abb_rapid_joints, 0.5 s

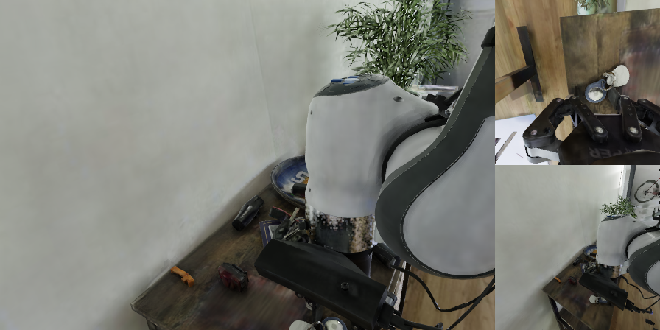R joints 17 29 -3 -136 4 166 105, 479 115 17, 0 0 -100, 100 -9 0, 53. Camera 379 434 431, 53 -73 -42, -83 -56 -7
MoveAbsJ [17.5,28.9,-3.4,-135.9,4.1,165.7,105.1], vmax, fine, tool0;
g_MoveTo 52.8;

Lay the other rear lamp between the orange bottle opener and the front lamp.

MoveAbsJ [17.4,28.5,-3.4,-136.1,4.2,165.5,104.6], vmax, fine, tool0;
